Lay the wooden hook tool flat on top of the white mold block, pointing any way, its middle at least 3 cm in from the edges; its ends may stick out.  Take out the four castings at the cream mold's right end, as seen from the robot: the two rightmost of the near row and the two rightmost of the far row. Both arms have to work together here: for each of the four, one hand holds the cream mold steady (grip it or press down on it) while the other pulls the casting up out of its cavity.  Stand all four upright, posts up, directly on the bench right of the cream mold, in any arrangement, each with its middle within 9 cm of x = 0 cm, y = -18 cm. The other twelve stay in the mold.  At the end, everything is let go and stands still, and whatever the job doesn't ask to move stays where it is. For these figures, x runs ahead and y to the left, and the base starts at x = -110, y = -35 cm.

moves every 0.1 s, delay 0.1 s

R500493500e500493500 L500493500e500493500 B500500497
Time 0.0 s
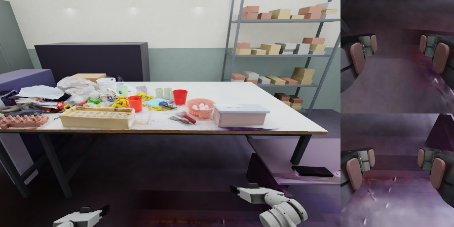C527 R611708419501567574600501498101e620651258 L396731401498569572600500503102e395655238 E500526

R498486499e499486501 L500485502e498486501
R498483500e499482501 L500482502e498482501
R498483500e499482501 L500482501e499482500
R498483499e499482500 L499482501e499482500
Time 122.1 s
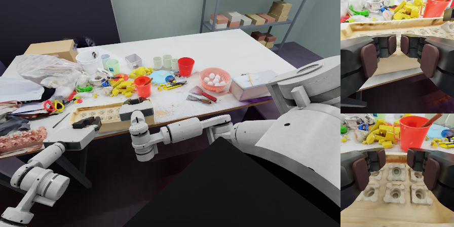C547 R449668433478549584597503523054e552628355 L398669397504548588600499496022e389628218 E458548

R500505501
R500504500
R500504500
R500504500
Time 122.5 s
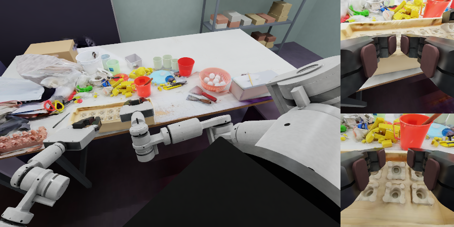C547 R449670433479549584597503523054e553628355 L398669397504548588600499496022e389628218 E458548

R500504500
R500503501
R500503501
R500504500
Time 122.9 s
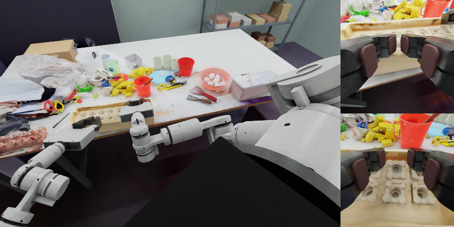C547 R448671433478549584597503523054e553629354 L398669397504548588600499496022e389628218 E458548

R500504500
R500503500
R500502500
R500503500
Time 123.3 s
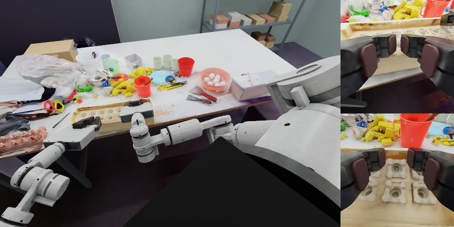C547 R448672433479549584597503523054e553629354 L398669397504548588600499496022e389628218 E458548

R500504500
R500502500
R500502500
R500503500
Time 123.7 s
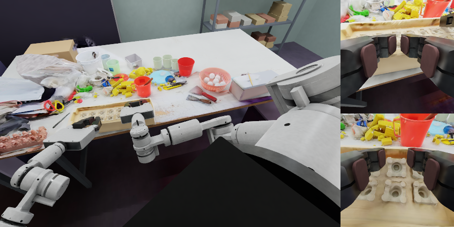C547 R448673433479549584597503523054e553629354 L398669397504548588600499496022e389628218 E458548

hold
hold
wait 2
R500501500500500500494
R500501501500500500494
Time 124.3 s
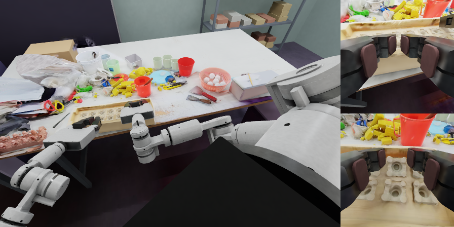C547 R448673433479549584597503523052e553629354 L398669397504548588600499496022e389628218 E458548

R500501501500500500496
hold
hold
R500501501
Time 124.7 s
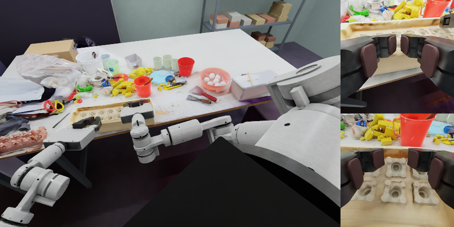C547 R448673433478549584597503523041e553629354 L398669397504548588600499496022e389628218 E458548

R501501501500500500494
R501501500500500500494
R500501500500500500511
hold
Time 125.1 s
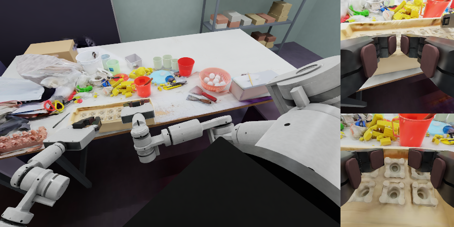C547 R449673434479549584597503523036e553629354 L398669397504548588600499496022e389628218 E458548

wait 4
R500499500
R500498501
R500497501
R500497501
R500497500
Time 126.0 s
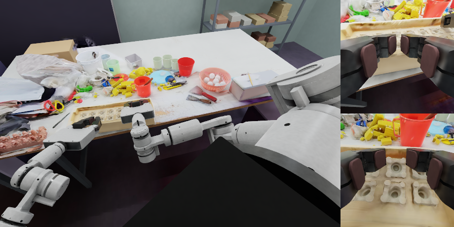C547 R449673434478549584597503523035e553629354 L398669397504548588600499496022e389628218 E458548

R500496500
R500496501
R500496501
hold
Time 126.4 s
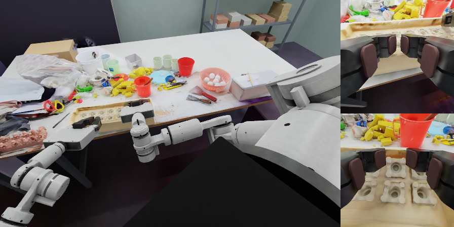C547 R449672433479550584597503523035e553629354 L398669397504548588600499496022e389628218 E458548

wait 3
R500499500
R500498501
R499497501
R500496501
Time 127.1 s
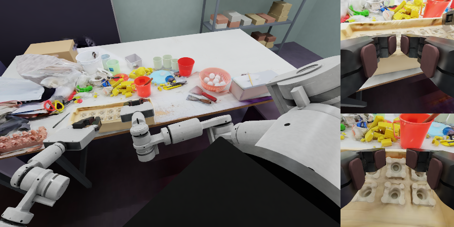C547 R449671434479550584597503523035e553628355 L398669397504548588600499496022e389628218 E458548

R500495500
R500494500
R500494501
R499493501
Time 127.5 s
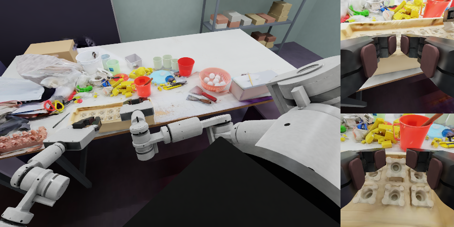C547 R449668434479550584597502523035e553628355 L398669397504548588600499496022e389628218 E458548

R499493500
R500493500
R500497500
hold
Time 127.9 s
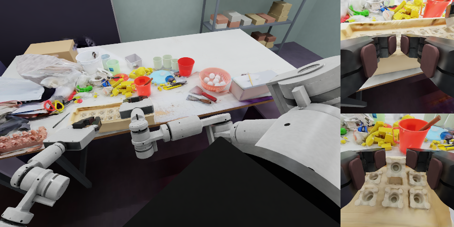C547 R449666434479549584597502523035e552627356 L398669397504548588600499496022e389628218 E458548

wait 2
R500496499
R500492500
R501490502493500498500
R502489504485500496500
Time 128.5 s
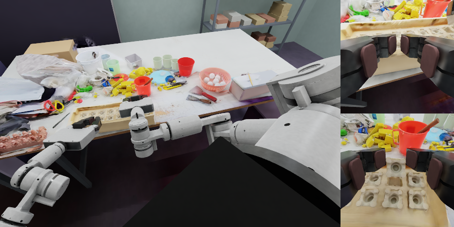C547 R450664434480554582597501523035e550625358 L398669397504548588600499496022e389628218 E458548

R503485507484500498500
R506487508486500498500
R504492506492500499500
R506495506497500500500
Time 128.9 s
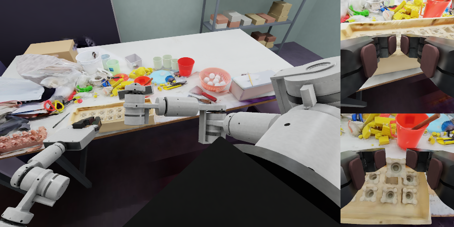C547 R451658438482569570597503523035e547619364 L398669397504548588600499496022e389628218 E458548

R511499505497500500500
R513499506
R513499507498500499500
R507500504
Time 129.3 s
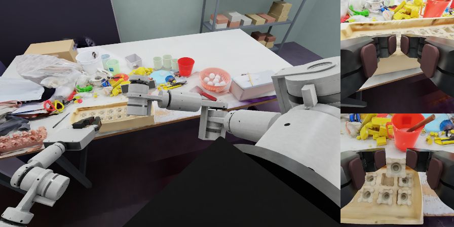C547 R456659439482572567597502523035e549618366 L398669397504548588600499496022e389628218 E458548

R508499504498500500500
R512500505
R513500507498500500500
R513501506497500499500
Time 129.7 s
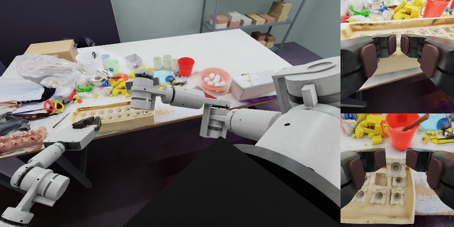C547 R460658441482574565597503523035e551617368 L398669397504548588600499496022e389628218 E458548

R508501504e502502500
R507501504e503503499
R511501504498500500500
R513501506497500499500
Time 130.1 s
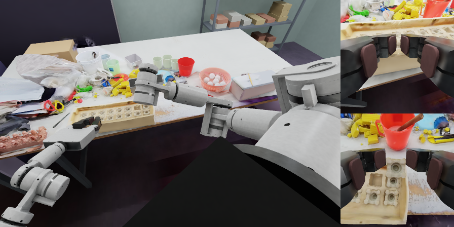C547 R465659443483576563597503523035e554617369 L398669397504548588600499496022e389628218 E458548

R513500507497500499500
R508500504
R509500504
R511501505498500500500
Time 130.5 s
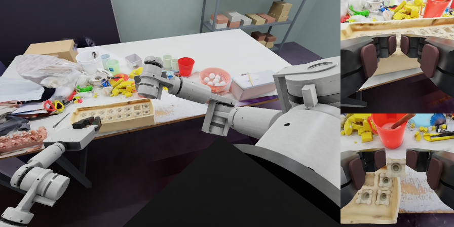C547 R469659445483578560597503523035e556617370 L398669397504548588600499496022e389628218 E458548

R513501506
R513500506498501499500
R509501504
R508501504498500500500
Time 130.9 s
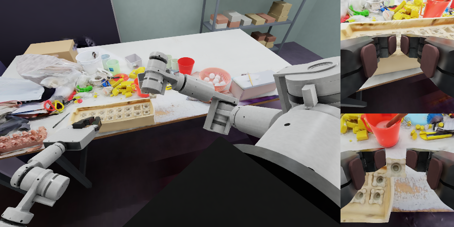C547 R474660447485580558597502523035e559616372 L398669397504548588600499496022e389628218 E458548

R511500505
R513500507498500500500
R513501506497500499500
R508500504
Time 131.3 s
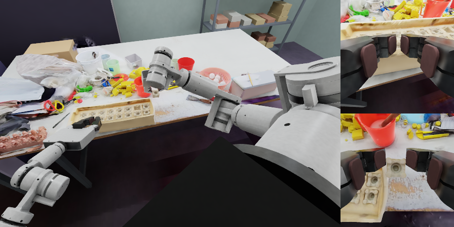C547 R478659449484582555597503523035e562615373 L398669397504548588600499496022e389628218 E458548

R508500504499500500500
R511501505498500500500
R513500507498500499500
R513501506498500499500
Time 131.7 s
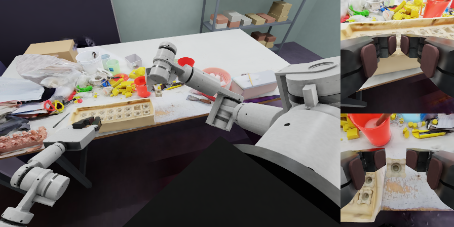C547 R483660451485583553597503523035e564615374 L398669397504548588600499496022e389628218 E458548

R508500504
R508500504498500500500
R512501506497500500500
R514500507e502500501
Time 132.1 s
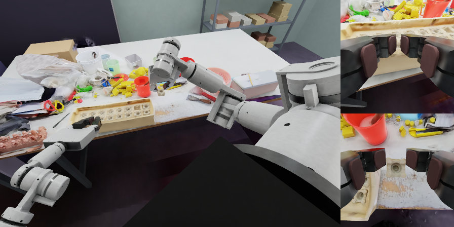C547 R487660452485585550597503523035e567613376 L398669397504548588600499496022e389628218 E458548

R513500506498500499500e501501500
R507500504
R507500504498500500500
R511500505
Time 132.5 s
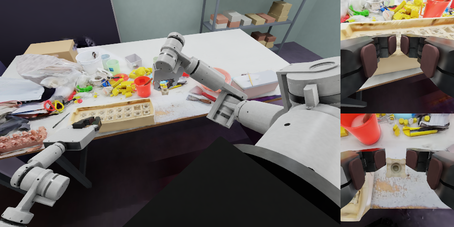C547 R492660455486587548597502523035e568613376 L398669397504548588600499496022e389628218 E458548

R513501506498501499500
R513502506497501499500
R508500504
R509500504499500500500
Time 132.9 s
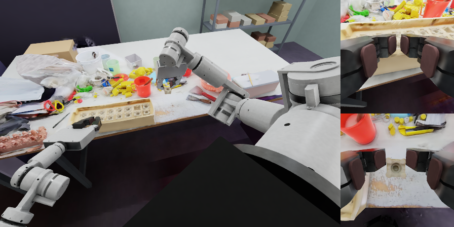C547 R496660457487588545597503523035e570611378 L398669397504548588600499496022e389628218 E458548

R511500505498500499500
R513500506498500499500
R513500506498500500500
R509501504
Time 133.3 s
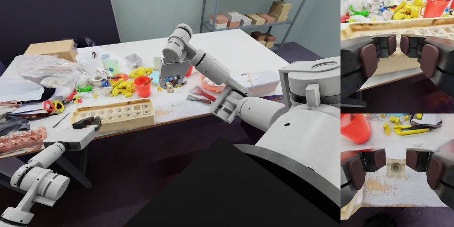C547 R501660459488590543597502523035e572610379 L398669397504548588600499496022e389628218 E458548

R508501504498500500500
R511502505497500499500
R513502507e500499502
R512502506498500499500e500500501
